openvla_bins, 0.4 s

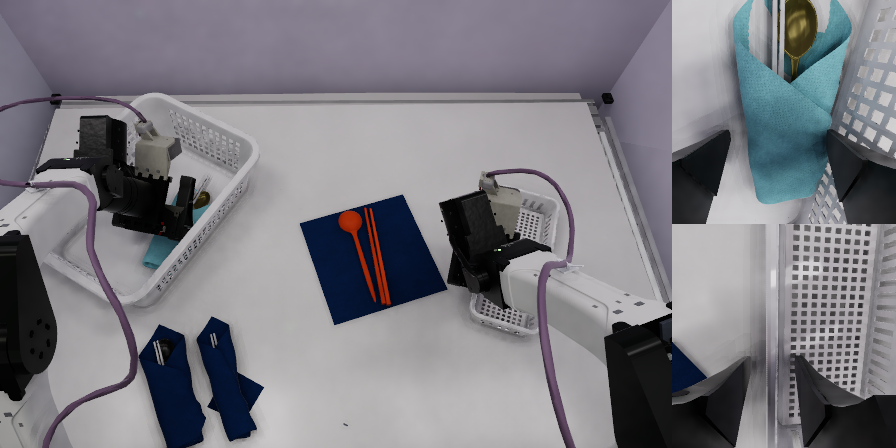R 238 77 859, 30 -9 95, 94 20 -28, 35. L -287 6 899, 28 11 95, 94 16 -29, 82. Camera 813, 1 -50 -87

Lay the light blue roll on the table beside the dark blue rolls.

128 128 128 128 128 128 106 128 129 129 129 122 131 216
